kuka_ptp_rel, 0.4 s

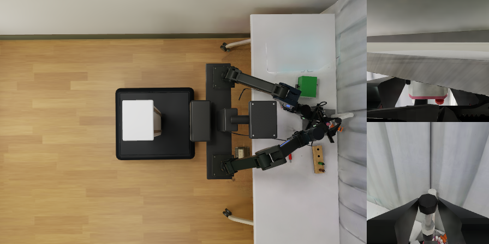R joints 24 118 73 35 -2 -179, 543 3 291, 89 42 -17, 43 -90 0, 30. L joints -24 160 84 68 2 0, 575 -1 55, 90 -42 -14, 42 91 0, 68. Camera -266 -50 1983, 2 2 -100, 100 1 2

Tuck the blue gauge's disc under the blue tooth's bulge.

R: PTP_REL {A1 0.02, A2 -0.02, A3 -0.20, A4 0.43, A5 -0.43, A6 -0.07}
R: GRIP(56.1)
L: PTP_REL {A1 0.10, A2 -0.12, A3 -0.19, A4 -0.01, A5 -0.03, A6 0.11}
L: GRIP(49.7)
